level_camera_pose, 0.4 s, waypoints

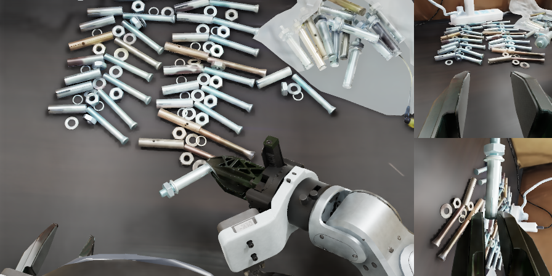R 12 668 184, -75 48 45, -22 -83 51, 10. L -137 652 104, 33 22 92, 94 -2 -34, 35. Camera 759, 0 95 31, 100 0 0
R503667296425548545478417551010 L466663276533522592594498466035

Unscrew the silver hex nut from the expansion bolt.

R503667296425548545478417551000 L484664283577511563564494423034
